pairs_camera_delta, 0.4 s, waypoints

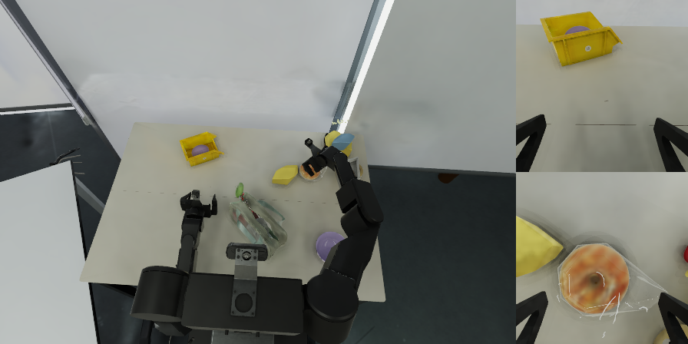R 253 -40 1364, -18 14 97, 78 -59 22, 99. L -233 101 1270, 7 -60 80, 100 8 -3, 99. Camera 1243, 1 -50 -86

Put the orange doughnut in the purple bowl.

R: position x=-5 y=+22 z=+50 rotation rx=-1.5 ry=+0.2 rz=+0.5 grip=+1
